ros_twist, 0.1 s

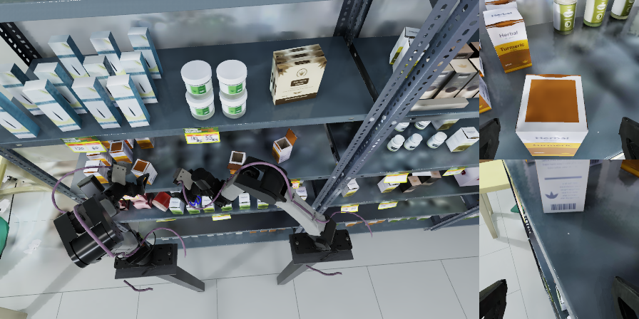R 266 210 26, 34 84 -41, 92 -38 -2, 76. L 295 353 109, 84 -36 -40, -38 -92 3, 87. Camera -190 -27 974, 51 -2 -86, -7 -100 -2

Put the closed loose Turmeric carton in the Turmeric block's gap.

right_twist: {linear: {x: -0.036, y: -0.119, z: 0.189}, angular: {x: 0.09, y: -0.16, z: 0.07}}
right_gripper: {position: 0.082}
left_twist: {linear: {x: 0.020, y: 0.004, z: -0.033}, angular: {x: 0.03, y: -0.02, z: 0.09}}
left_gripper: {position: 0.090}
